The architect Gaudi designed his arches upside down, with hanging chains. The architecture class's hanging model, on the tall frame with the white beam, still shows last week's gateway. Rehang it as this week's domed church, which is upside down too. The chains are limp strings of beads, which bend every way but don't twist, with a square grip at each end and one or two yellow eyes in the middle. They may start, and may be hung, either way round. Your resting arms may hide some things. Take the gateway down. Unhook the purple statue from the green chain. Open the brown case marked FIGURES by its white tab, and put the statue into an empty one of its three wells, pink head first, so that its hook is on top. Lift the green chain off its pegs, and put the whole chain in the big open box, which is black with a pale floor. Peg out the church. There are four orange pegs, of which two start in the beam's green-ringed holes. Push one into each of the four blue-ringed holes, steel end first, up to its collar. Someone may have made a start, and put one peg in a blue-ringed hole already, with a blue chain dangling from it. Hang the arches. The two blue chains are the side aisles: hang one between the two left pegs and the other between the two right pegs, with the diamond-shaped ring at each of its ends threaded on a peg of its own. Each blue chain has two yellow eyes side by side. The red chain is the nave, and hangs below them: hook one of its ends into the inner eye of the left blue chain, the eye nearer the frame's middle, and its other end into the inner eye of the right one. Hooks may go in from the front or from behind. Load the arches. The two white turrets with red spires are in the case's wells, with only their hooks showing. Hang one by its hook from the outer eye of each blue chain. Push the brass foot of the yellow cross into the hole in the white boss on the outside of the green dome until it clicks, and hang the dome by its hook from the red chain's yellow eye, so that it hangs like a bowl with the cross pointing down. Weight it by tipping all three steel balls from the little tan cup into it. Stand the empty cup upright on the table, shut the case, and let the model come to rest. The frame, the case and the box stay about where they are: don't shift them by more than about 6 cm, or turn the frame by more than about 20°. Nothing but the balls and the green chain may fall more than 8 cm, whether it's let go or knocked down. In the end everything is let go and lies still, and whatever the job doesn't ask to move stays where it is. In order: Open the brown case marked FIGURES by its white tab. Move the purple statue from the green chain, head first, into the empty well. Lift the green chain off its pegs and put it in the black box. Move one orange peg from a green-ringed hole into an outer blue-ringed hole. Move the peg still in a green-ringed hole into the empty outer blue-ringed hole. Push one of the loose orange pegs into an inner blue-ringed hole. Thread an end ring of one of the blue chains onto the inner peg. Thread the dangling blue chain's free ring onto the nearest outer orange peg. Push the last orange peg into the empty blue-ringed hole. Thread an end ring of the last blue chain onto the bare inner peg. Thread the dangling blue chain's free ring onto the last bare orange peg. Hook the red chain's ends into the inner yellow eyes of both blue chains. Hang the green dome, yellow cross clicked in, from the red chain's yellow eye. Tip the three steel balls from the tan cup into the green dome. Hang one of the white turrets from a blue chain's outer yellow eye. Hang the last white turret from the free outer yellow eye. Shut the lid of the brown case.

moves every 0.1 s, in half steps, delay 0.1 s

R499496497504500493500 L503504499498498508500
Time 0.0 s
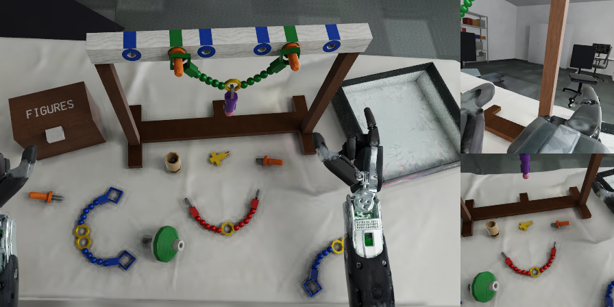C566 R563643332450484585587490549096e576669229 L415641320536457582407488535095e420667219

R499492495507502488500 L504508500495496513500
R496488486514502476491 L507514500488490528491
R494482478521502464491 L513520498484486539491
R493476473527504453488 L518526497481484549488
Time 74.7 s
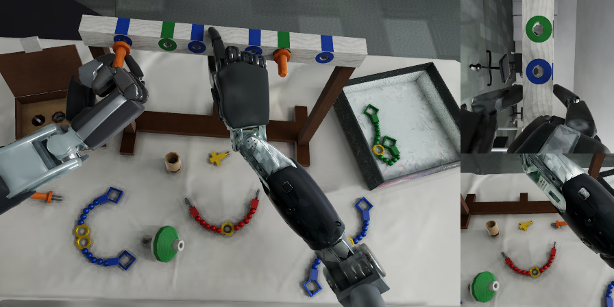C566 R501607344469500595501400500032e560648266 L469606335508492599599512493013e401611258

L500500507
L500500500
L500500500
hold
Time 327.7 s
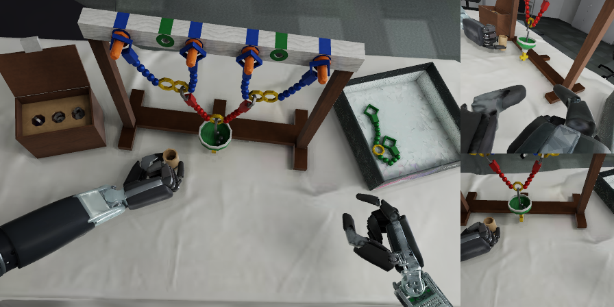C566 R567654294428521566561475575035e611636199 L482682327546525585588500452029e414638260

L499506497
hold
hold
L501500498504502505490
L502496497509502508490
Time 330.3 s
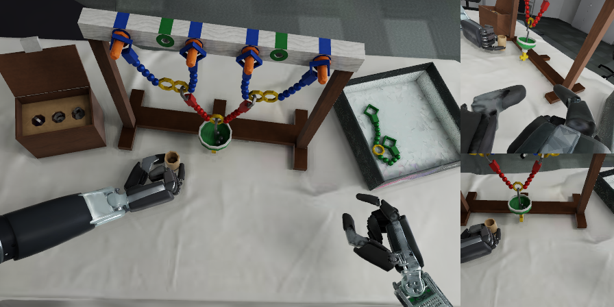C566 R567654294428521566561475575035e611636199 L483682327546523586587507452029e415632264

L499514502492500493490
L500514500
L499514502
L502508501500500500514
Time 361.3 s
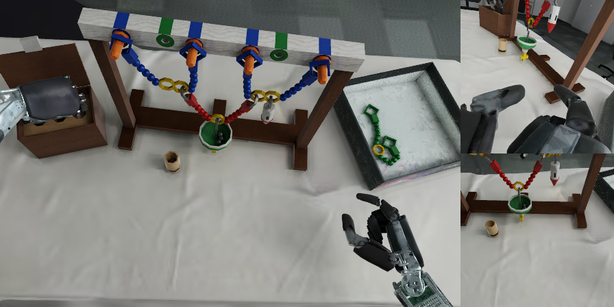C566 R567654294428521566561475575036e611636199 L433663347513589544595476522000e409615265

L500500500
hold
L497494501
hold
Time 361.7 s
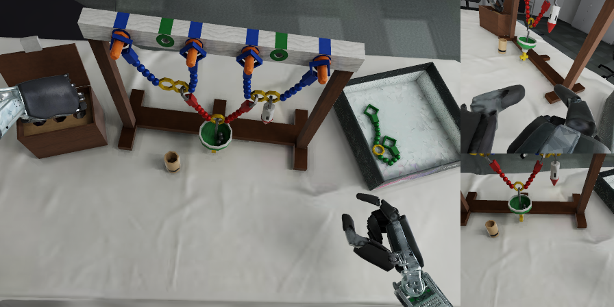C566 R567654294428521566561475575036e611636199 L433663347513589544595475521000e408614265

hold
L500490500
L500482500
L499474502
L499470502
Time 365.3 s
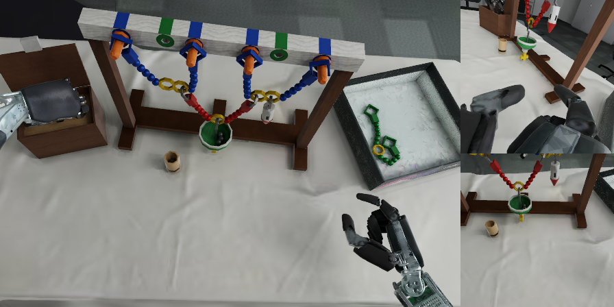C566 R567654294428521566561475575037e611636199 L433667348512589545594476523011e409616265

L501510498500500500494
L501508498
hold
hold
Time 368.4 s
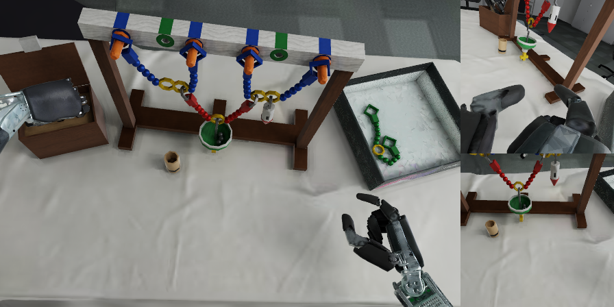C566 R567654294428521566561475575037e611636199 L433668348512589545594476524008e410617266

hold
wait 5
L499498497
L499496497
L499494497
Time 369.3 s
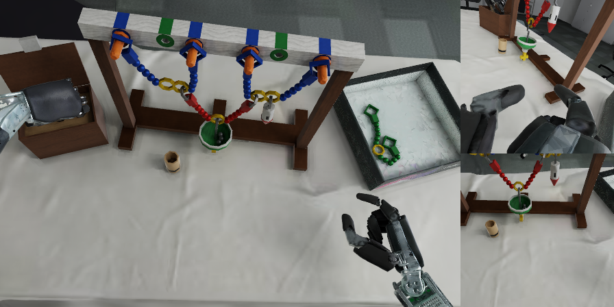C566 R567654294428521566561475575037e611636199 L433668348511589545594476524004e410617266

L498492499
L497494501
L499496502
L500500500
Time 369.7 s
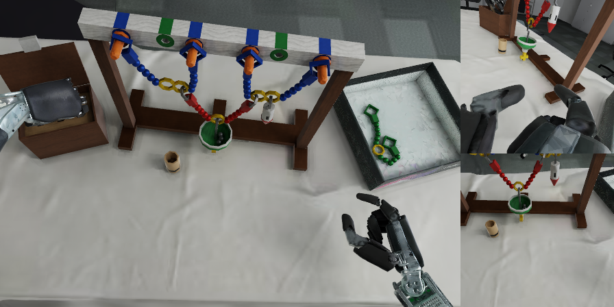C566 R567654294428521566561475575037e611636199 L433667348511589545594476524001e410616265

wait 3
L500490500
L500482500
L499472502
L499468502
L500466500
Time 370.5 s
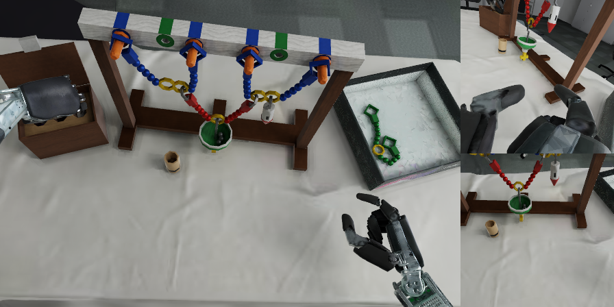C566 R567654294428521566561475575037e611636199 L433663348511589544594477524001e409615265

L500466500
L499472502
L499478502
L500488500
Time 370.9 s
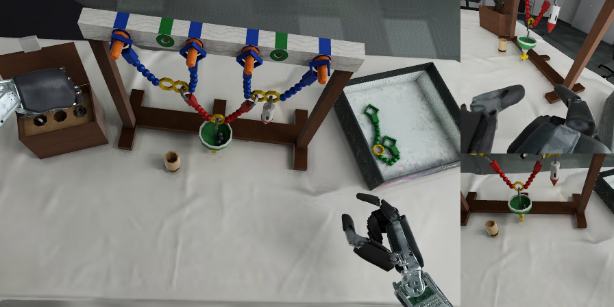C566 R567654294428521566561475575037e611636199 L433658348511589544594477524001e408613264

L500492500
L500496500
hold
hold
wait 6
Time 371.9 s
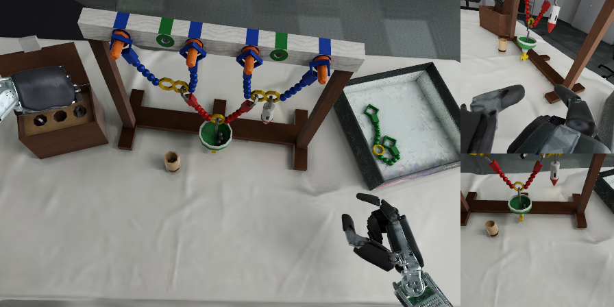C566 R567654294428521566561475575037e611636199 L433657348511589545594476524001e408612264

L500504500501506505514
L500508500501512510507
L501518498502520517508
L503526499503526523510
L503526499503520518510
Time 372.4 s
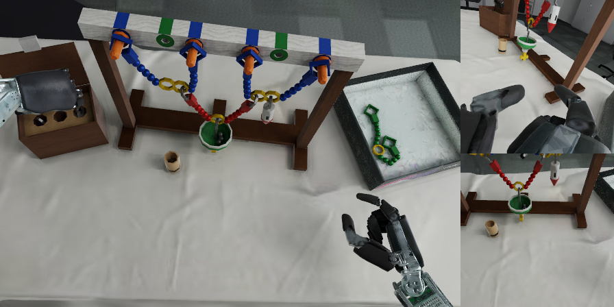C566 R567654294428521566561475575037e611636199 L433659348508589545598485512006e409612265

L502522501502512513508
L501522503500506507506
L502524504
L502524501
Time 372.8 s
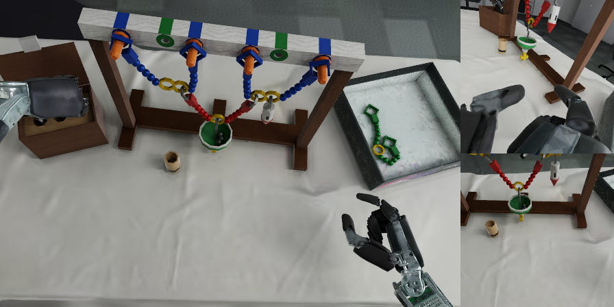C566 R567654294428521566561475575037e611636199 L433663348504589546600493504012e411613267

L500524500
L500516500
L500508500
hold
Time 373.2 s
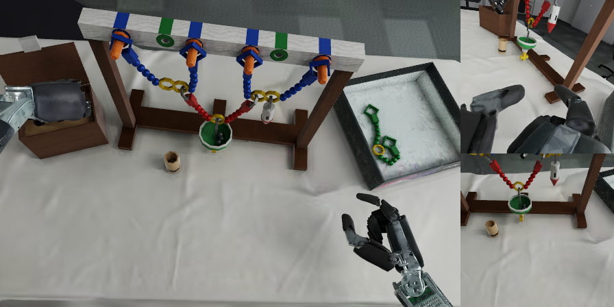C566 R567654294428521566561475575037e611636199 L433666348504589546600493504013e412614267

hold
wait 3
L500504500500500500496
L501506498
L501508498
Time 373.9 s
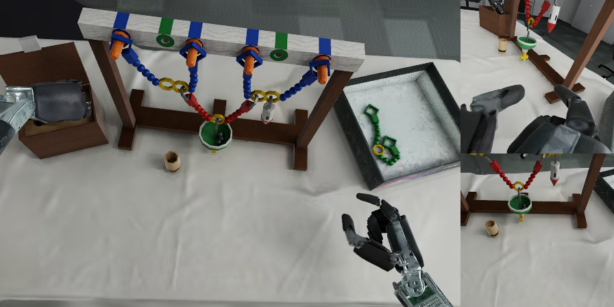C566 R567654294428521566561475575037e611636199 L433667348504589546600493504013e413615268

L500508500
L500504500
L500502500
hold
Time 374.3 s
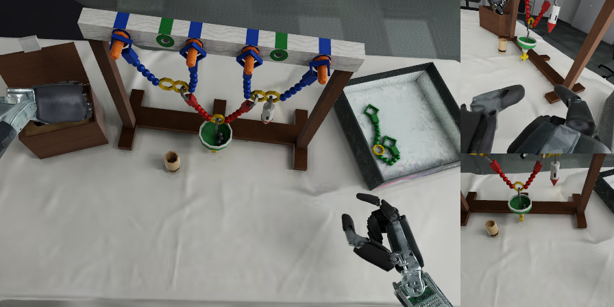C566 R567654294428521566561475575037e611636199 L433668348504589546600493504013e413615268

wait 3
L500502500500500500495
L500502500500500500495
L501502498500500500494
hold
hold
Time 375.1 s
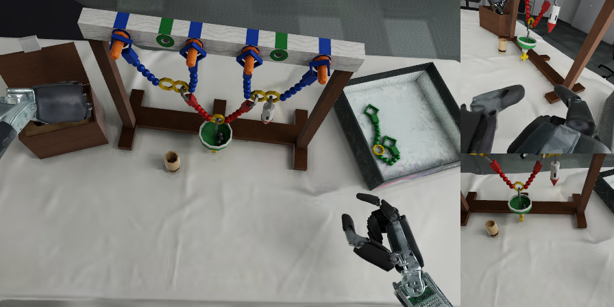C566 R567654294428521566561475575037e611636199 L433668348504589546600493504004e413615268

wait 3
L500496500
L500492500
L500486500
L500480500
L499470502
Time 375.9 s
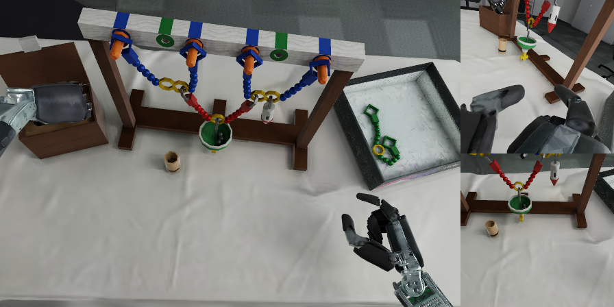C566 R567654294428521566561475575037e611636199 L433667348504589545600493504004e412614267

L498462503
L498460503
L498460503
L498468503
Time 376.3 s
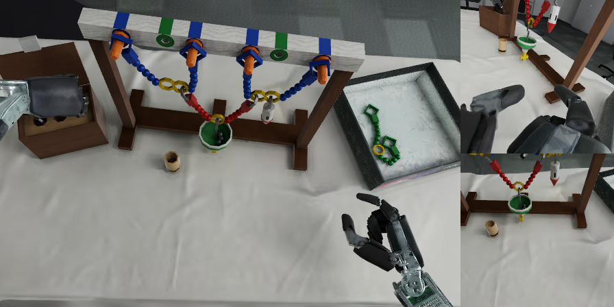C566 R567654294428521566561475575037e611636199 L433661348504589545600493504004e411612267

L500476504
L499486502
L499492502
L498494503
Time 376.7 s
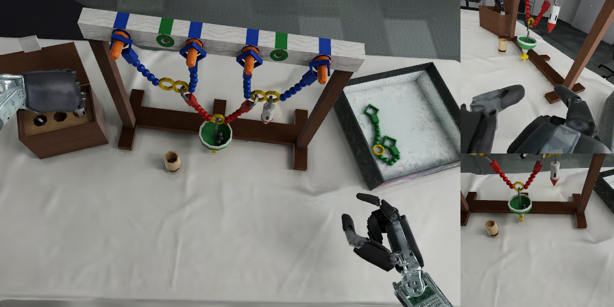C566 R567654294428521566561475575037e611636199 L433658348504589545600493504004e410610266

L498494503
L498494503
L499494502
L499494502
L498494503
L498494503
L498494503
L499494502
L499494502
L498496503
L498496503
L498494503
L501494503
L501496503
L499496502
L499496502
L501494503
L501494503
L499496502
L499496502
L499494502
L498494503
L498486503
L498476503
L498458503
L499444502
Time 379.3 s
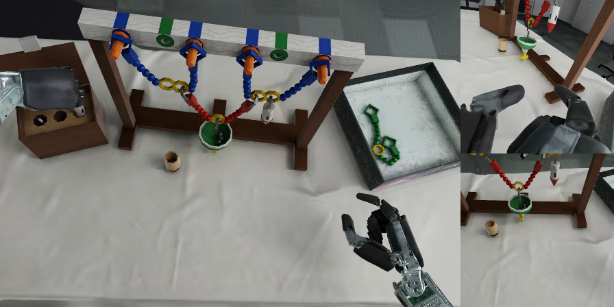C566 R567654294428521566561475575037e611636199 L433655348504589545600493504004e410608266

L502440492
L505442484
L505452480
L506460478
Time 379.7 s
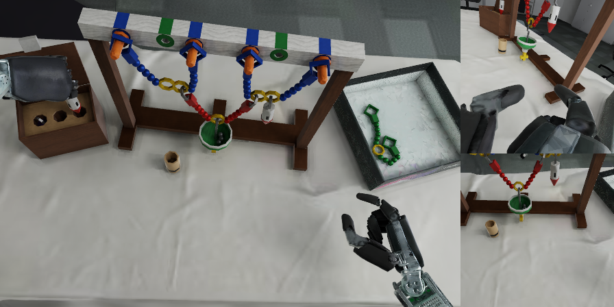C566 R567654294428521566561475575037e611636199 L434645345504589545600493504004e407604263

L505472484e489470487
L502478492e497474494
L498488496
L497494501
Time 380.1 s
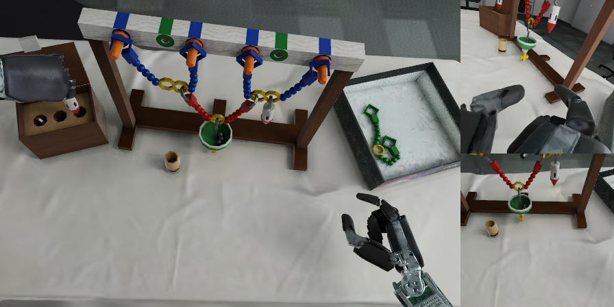C566 R567654294428521566561475575037e611636199 L435640342505589546600493504004e405599261

L497496501
L497496501
L496496502
L496496502
L499496502
L499496502
L496496502
L496496502
L499496502
L499496502
L496496502
L496496502
L499496502
L499496502
L496496502
L496496502
L499496502
L499496502
L496496502
L496496502
L499496502
L499496502
L496496502
L508494498
L520490493504502500500
L544484484509504501500
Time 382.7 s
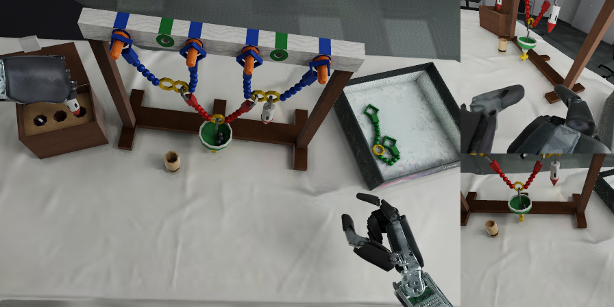C566 R567654294428521566561475575037e611636199 L436640341504589546600493504003e404599260

L560478477512504500500
L584474467514508499500
L596470461518508501500
L606468457518508501500
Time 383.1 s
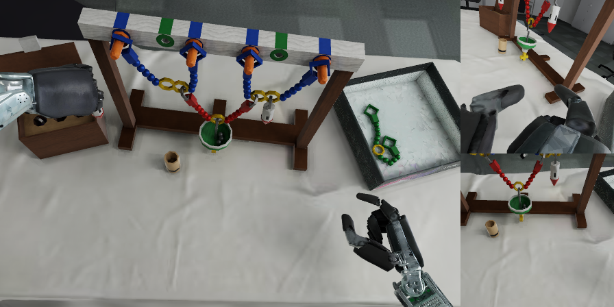C566 R567654294428521566561475575037e611636199 L451637336505585553600494500003e404597259

L606468457518508501500
L603472458518510501500
L597472459516510500500
L577478480512508500500
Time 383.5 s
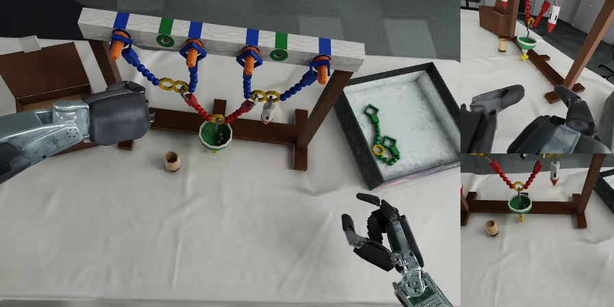C566 R567654294428521566561475575037e611636199 L474631326507577564600496493003e407596262

L558482496510506499500
L531488523507502500500
L514492540
L505494535
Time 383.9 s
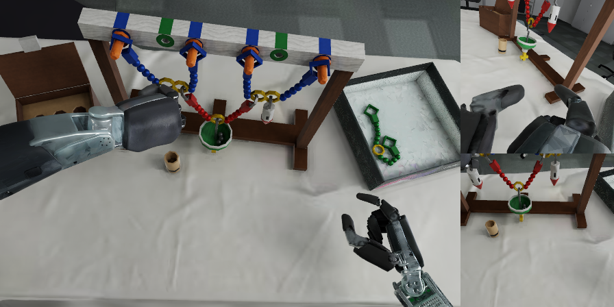C566 R567654294428521566561475575037e611636199 L482630327510574566599496490003e412596266

L503494523
L500496512
L500496504
L501496503
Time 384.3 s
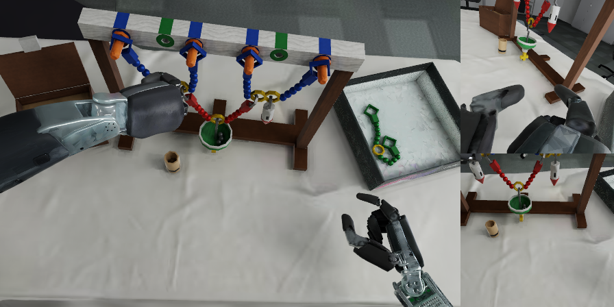C566 R567654294428521566561475575037e611636199 L482629331510574567599496490003e414597268

L501496503
L499496502
L499496502
L499496502
L499496502
L499496502
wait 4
L500500512
L501500519
L504500521
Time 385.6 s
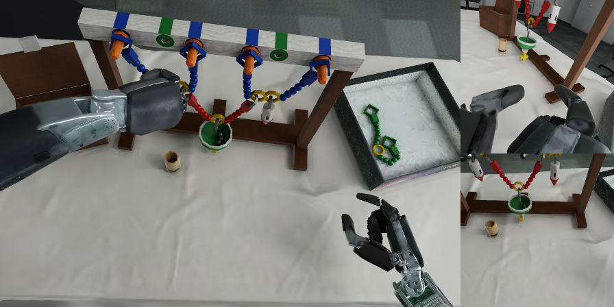C566 R567654294428521566561475575037e611636199 L482629333509574567599496490003e415597268

L504500521
L505502524
L505502524
L504506516
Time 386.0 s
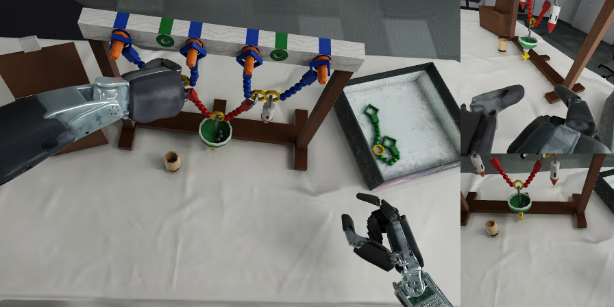C566 R567654294428521566561475575037e611636199 L483629338509574567599496490003e417597270

L504512509
L503516502
L503516499
L503510499
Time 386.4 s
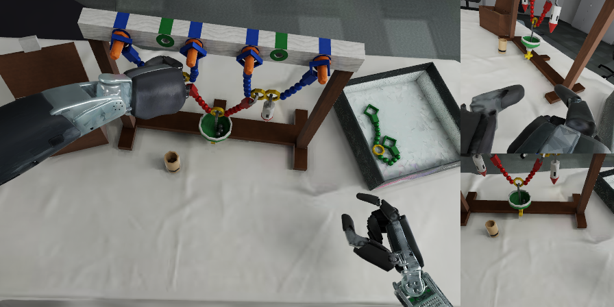C566 R567654294428521566561475575037e611636199 L483630339509573567599496491003e418598271

L503506499
L503502499
L503502499
L503502499
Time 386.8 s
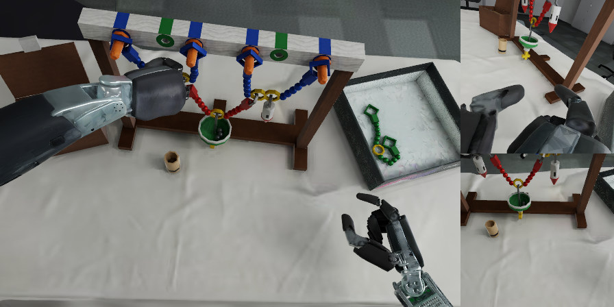C566 R567654294428521566561475575037e611636199 L483631339509574567599496490003e418598271

L503502499
L503502499
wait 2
L501506498
L500510500
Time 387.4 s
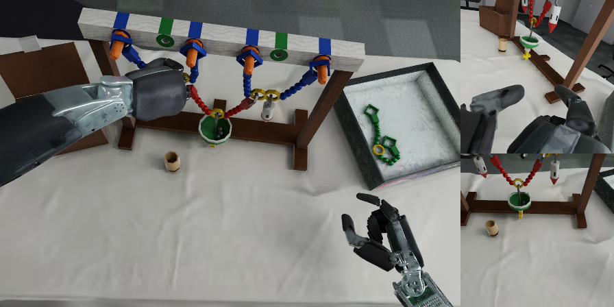C566 R567654294428521566561475575037e611636199 L483631339510574567599496490003e419599271

L500506500
hold
hold
hold
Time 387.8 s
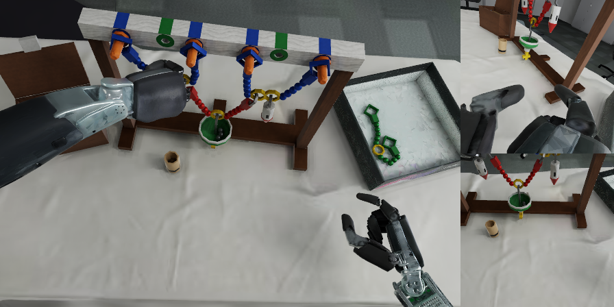C566 R567654294428521566561475575037e611636199 L483633339510574567599496490003e419599271

hold
L501506498
L501510498
L501508498
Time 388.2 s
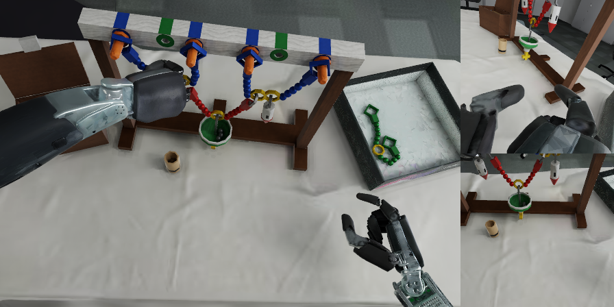C566 R567654294428521566561475575037e611636199 L483633339509574567599496490003e418599271

hold
hold
hold
hold
